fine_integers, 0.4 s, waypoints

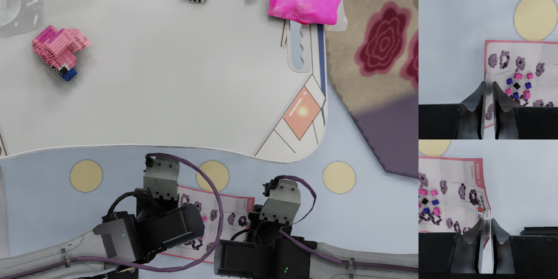R 65 -92 -217, 50 10 -86, -14 -97 -19, 9. L 112 74 -221, 56 -16 -81, -14 -98 10, 9. Camera -9 -9 865, 24 0 -97, 1 -100 0
6527,-9171,-21663,-28802,2727,-7582,881,11243,7445,-22132,28590,-1577,8982,854

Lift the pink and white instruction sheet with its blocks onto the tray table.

4822,-8734,-18181,-28035,2435,-7618,328,8364,7718,-18436,27886,-133,8761,208
